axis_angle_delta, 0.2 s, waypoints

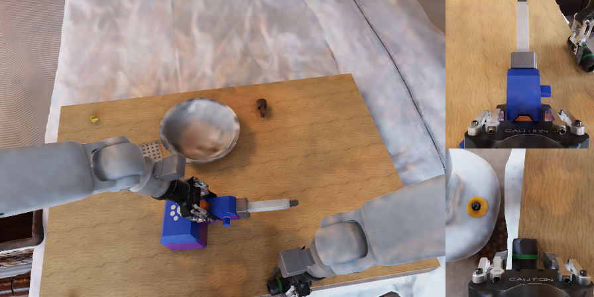R 255 -137 95, -5 26 -96, 98 22 1, 50. L 413 4 169, -1 -63 -78, -100 2 0, 42. Camera 86 -6 977, 53 0 -85, 0 -100 0

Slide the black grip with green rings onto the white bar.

right position: 0.0 0.1 -0.2; rotation: -0.52 0.72 -0.47 0.5; gripper: 5.0
left position: -0.1 0.1 0.0; gripper: 2.8
